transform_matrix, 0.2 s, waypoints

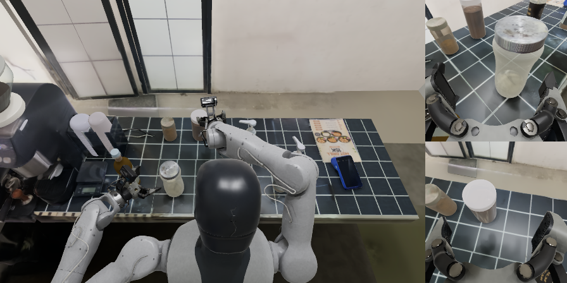R 607 35 254, 86 17 -48, 19 -98 -1, 121. L 322 284 184, 72 -67 -18, -69 -73 -1, 121. Camera -135 33 1117, 57 -1 -82, 0 -100 1
right matrix: 0.476 0.191 0.858 0.607 0.087 -0.982 0.171 0.035 0.875 -0.007 -0.484 0.254; gripper: 0.121
left matrix: 0.127 -0.687 0.716 0.322 -0.134 -0.727 -0.674 0.284 0.983 -0.010 -0.184 0.184; gripper: 0.121

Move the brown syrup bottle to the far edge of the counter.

right matrix: 0.422 0.183 0.888 0.605 0.075 -0.983 0.167 0.053 0.903 -0.004 -0.429 0.215
left matrix: 0.106 -0.712 0.694 0.314 -0.104 -0.702 -0.704 0.283 0.989 0.002 -0.148 0.173
